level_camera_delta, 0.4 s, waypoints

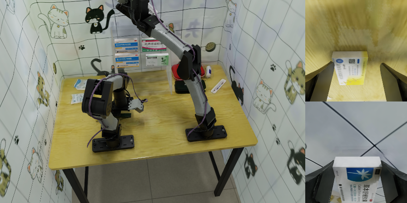R -84 604 1198, -24 -7 97, 71 -69 13, 74. L -179 1034 827, 7 100 -4, -5 -4 -100, 78. Camera 1069, 0 74 67, 100 0 0

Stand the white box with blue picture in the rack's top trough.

R487530499497501497493 L500504511504501499499
